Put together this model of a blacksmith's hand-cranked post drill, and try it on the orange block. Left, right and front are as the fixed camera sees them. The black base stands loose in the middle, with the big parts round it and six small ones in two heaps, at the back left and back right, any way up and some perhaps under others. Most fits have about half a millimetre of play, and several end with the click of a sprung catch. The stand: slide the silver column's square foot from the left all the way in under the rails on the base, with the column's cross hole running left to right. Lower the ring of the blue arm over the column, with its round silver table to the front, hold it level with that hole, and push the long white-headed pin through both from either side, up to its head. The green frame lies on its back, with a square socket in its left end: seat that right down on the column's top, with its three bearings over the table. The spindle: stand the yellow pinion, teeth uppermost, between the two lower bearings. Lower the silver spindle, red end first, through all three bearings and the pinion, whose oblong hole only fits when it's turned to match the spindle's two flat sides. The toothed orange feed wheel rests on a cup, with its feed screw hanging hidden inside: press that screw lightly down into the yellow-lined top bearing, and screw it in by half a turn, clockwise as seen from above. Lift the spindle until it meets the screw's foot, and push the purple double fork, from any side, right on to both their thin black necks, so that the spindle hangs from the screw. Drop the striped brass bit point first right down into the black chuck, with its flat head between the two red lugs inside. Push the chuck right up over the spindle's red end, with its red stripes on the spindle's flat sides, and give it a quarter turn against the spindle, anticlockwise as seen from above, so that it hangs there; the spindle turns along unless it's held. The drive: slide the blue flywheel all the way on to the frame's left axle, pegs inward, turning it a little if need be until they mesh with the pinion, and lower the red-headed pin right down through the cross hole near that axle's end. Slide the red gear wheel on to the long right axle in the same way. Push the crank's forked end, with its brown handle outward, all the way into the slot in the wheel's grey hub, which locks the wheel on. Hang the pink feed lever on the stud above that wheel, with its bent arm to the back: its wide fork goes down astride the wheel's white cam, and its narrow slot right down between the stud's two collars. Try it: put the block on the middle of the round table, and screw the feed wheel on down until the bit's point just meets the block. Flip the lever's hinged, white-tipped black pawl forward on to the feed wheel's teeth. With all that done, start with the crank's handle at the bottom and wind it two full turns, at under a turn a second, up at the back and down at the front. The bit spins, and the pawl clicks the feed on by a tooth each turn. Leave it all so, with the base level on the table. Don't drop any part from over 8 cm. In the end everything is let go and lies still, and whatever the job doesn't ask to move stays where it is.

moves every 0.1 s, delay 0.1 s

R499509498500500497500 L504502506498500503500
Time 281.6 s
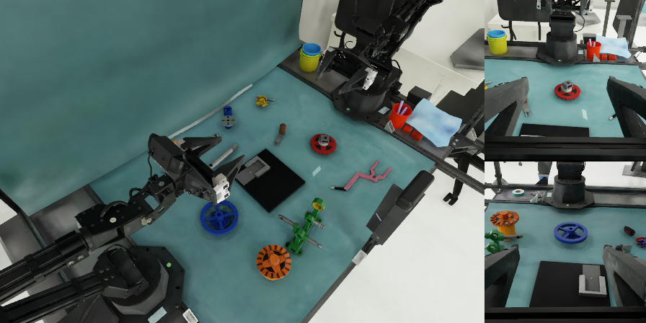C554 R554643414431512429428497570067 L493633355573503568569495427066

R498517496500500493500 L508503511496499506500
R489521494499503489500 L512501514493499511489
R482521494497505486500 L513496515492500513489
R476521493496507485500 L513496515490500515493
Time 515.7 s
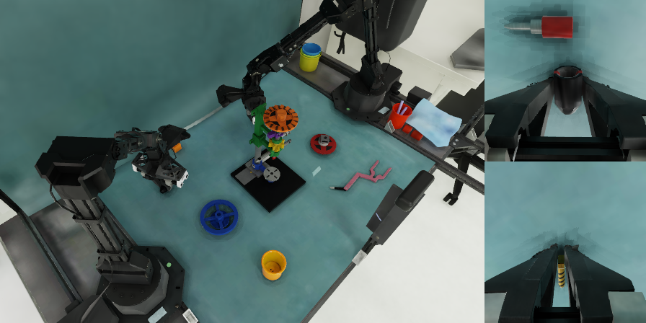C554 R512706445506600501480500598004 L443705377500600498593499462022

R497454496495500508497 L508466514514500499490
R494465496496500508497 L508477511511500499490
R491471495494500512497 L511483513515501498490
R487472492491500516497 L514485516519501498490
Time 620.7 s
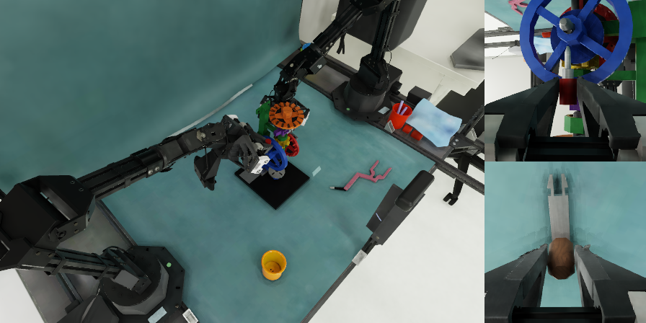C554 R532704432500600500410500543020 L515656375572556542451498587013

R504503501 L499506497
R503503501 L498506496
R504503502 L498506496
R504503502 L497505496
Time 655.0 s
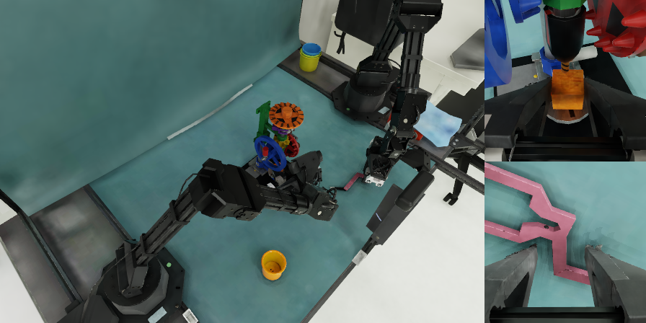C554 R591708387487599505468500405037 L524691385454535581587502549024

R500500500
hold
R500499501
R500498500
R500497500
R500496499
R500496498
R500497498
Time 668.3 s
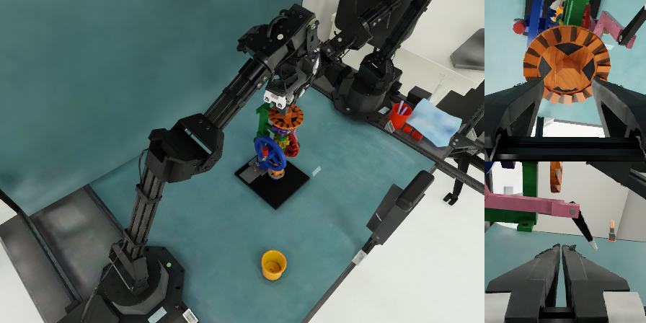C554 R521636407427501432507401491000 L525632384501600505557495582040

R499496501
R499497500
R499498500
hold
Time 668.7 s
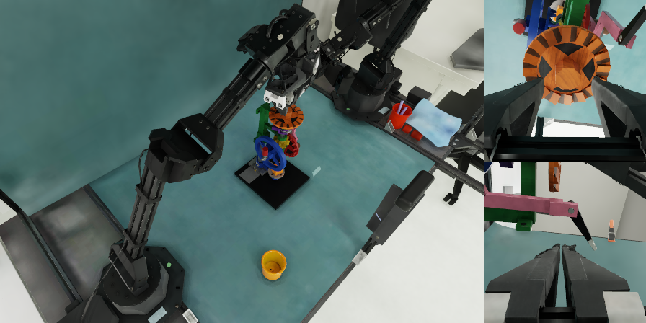C554 R521635407427501432507401491000 L525632384501600505557495582040

hold
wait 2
L499505500499501501500
L497508499498503502500
L496510499497504503500
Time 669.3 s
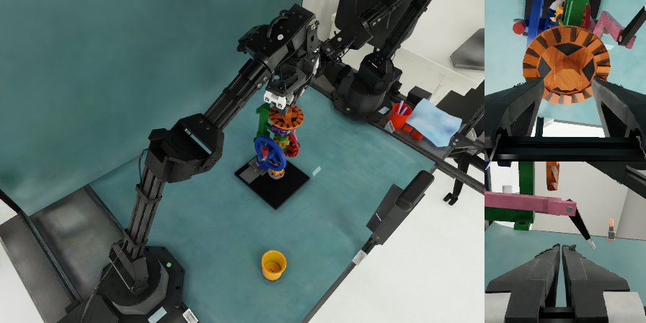C554 R521635407427501432507401492000 L525634384500600504557497582040

L497508499498503502500
L498507499
L499507500499502501500
L499505500499503501500
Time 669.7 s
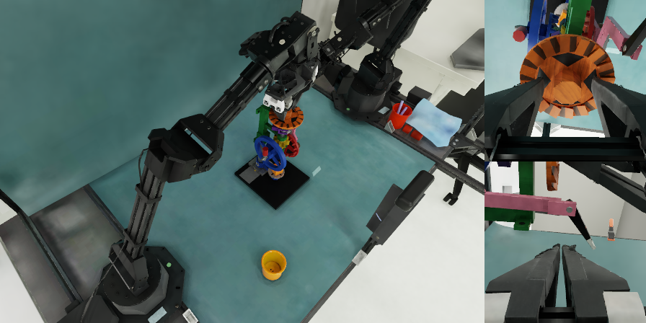C554 R521635407427501432507401492000 L524637385498600502560500580040

L498502499
L498501499
L498500499
L499499498499501500473
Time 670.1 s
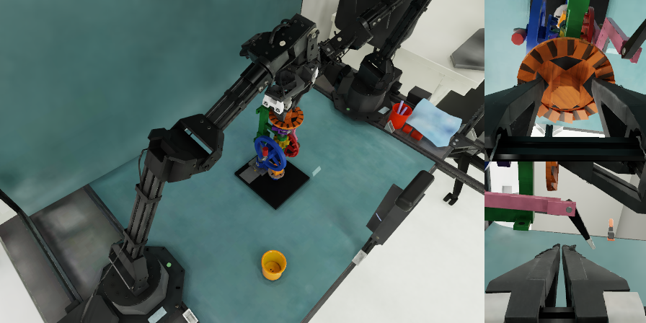C554 R521635407427500432507401492000 L524638385497600502561500579040

L498499498499500500473
L499499499500500500484
L499499499500500500492
L499500499500500500492
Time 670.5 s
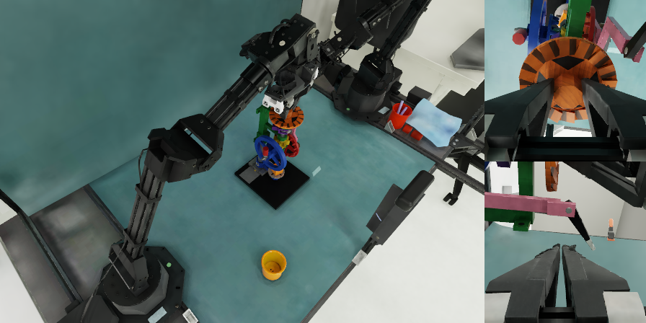C554 R521635407427500432507401492000 L524638385498600501561500579022

L498499499500500500492
L499500499
hold
hold
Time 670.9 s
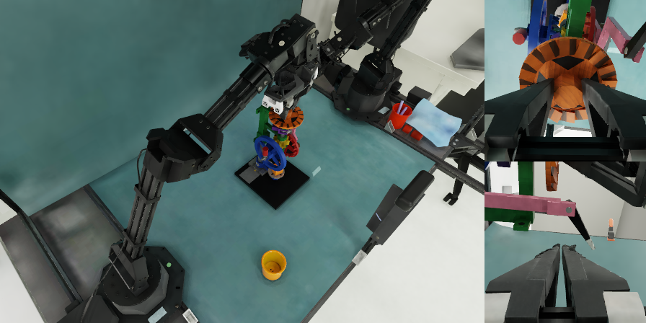C554 R521635407427500432507401492000 L524638384498600502561500579022

hold
hold
L500500500500512500490
L500500500500524500490
L500500500499534501490
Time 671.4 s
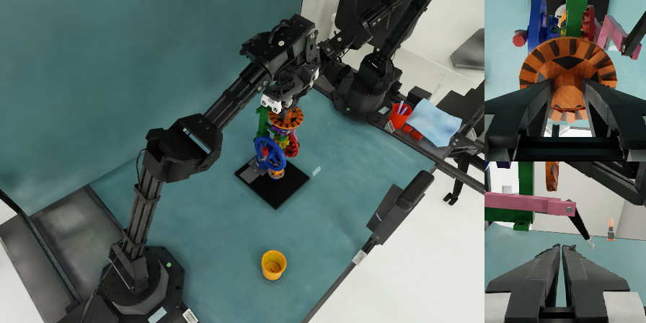C554 R521635407427500432507401492000 L524638385498600502572500570022

L499500501499538501490
L500500500499544500490
L502501501499549500490
L502501501499548500490
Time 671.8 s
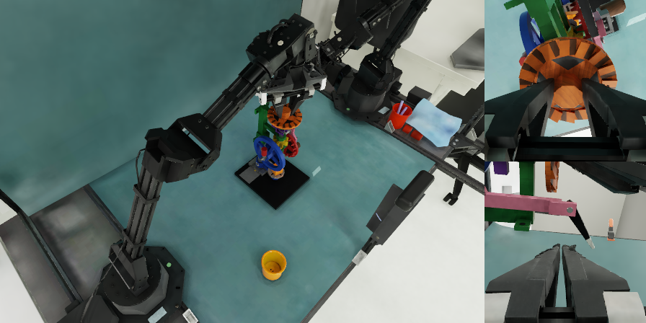C554 R521635407427500432507401492000 L524638385497600501596502528022

L501501502499545500490
L502502501499544500490
L503502501499543500490
L503502501499546500490
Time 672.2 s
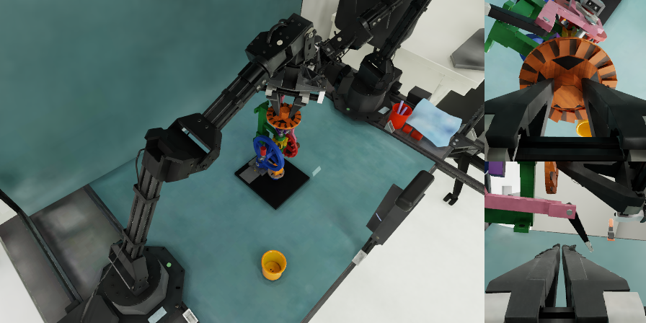C554 R521635407427500432507401492000 L524638385497600500595503469022

L503502501499550500490
L504502502499547500490
L504502502499543500490
L504502502500541499490
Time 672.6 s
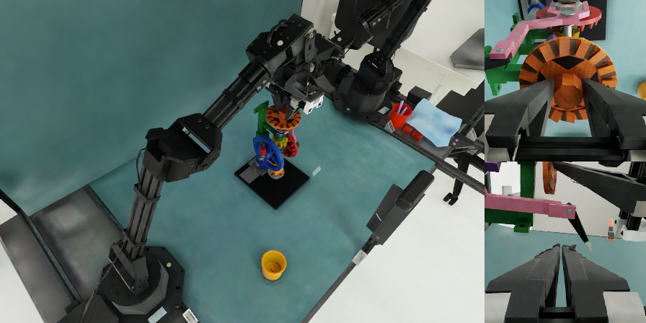C554 R521635407427500432507401492000 L525639384497600499554501416022

L504501502500541499490
L504502502499546500490
L503502501499551501490
L504503502499551500490
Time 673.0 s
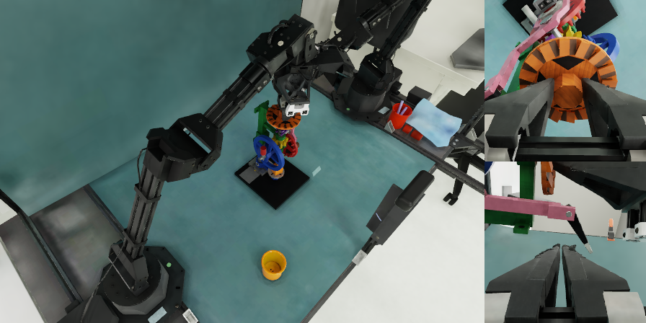C554 R521635407427500432507401492000 L525639384496600499497499400022

L505502502499550500490
L505502501499548500490
L505502501500545500490
L505502501500534500490
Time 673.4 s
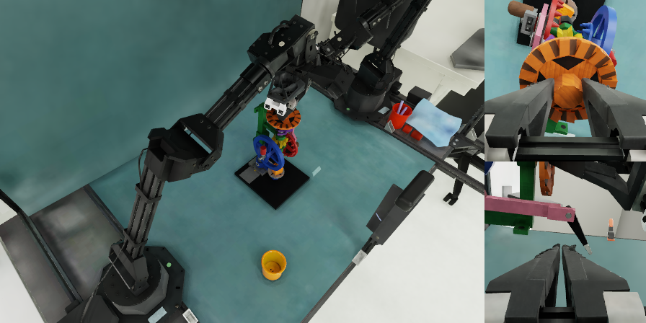C554 R521635407427500432507401492000 L524639384496600500438497422022

L505503500500524500490
L504502500500512500490
L504502499500505500490
L504502499
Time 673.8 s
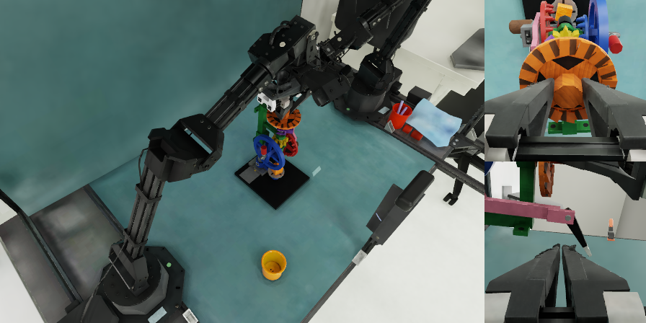C554 R521635407427500432507401492000 L525639384495600501424497435022

L504502500
L504502499
L504502499
L504502500
L503502499
L502502500
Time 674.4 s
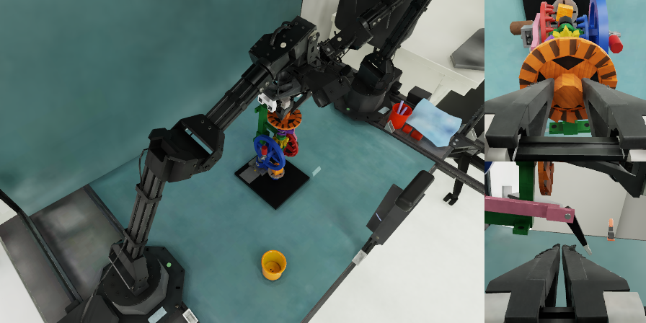C554 R521635407427500432507401492000 L525640383495600501423497436022

hold
hold
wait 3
L500500501500500500514
L500500501500500500509
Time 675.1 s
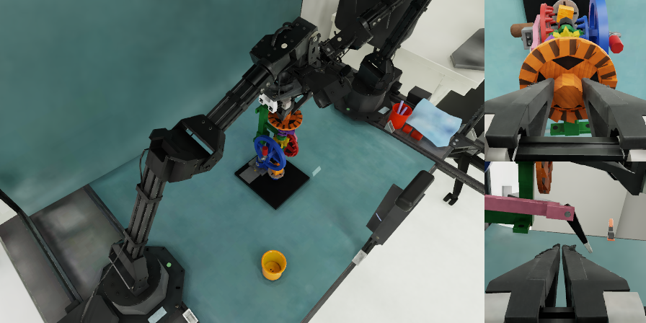C554 R521635407427500432507401492000 L525640383495600501423497436024

L499499500500500500505
hold
L498495500
L497488501499499501500
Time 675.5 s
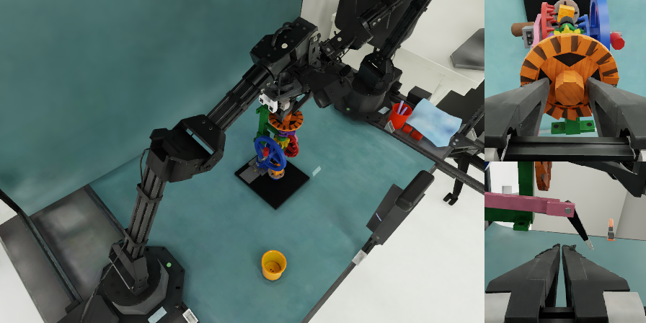C554 R521635407427500432507401492000 L526639383496600501423497436031

L495484500499497500500
L492483499499495499500
L485482493499491496500
L479480487498487494500
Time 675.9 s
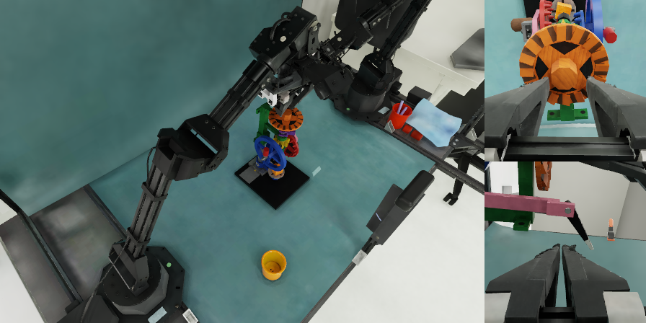C554 R521635407427500432507401492000 L524635383496600499426496432031

L476476484500485490500
L476476483502484488500
L479480485503484486500
L482483487503484485500
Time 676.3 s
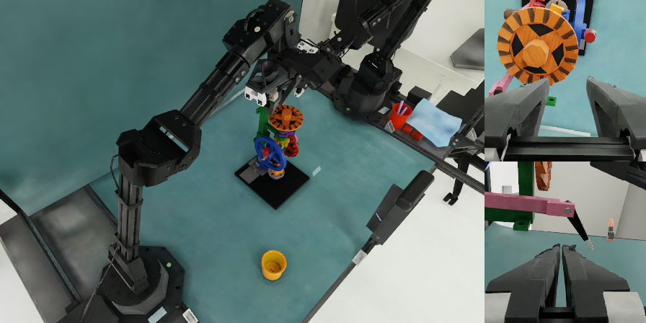C554 R521635407427500432507401492000 L517627378509600501441506420031

L484485490503485485500
L486487491503485485500
L488489492502486484500
L490490494502486484500
